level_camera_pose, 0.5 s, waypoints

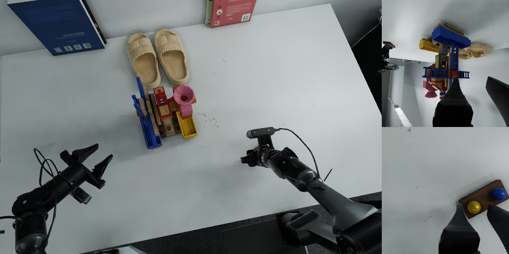R 231 898 173, -5 96 26, 99 0 15, 41. L -250 739 145, 51 50 70, -81 -1 59, 47. Camera 930, 0 96 29, 100 0 0
R558724293495596526599500515041 L437685286551550570419499559047

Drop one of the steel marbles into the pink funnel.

R558726294497597525599499515005
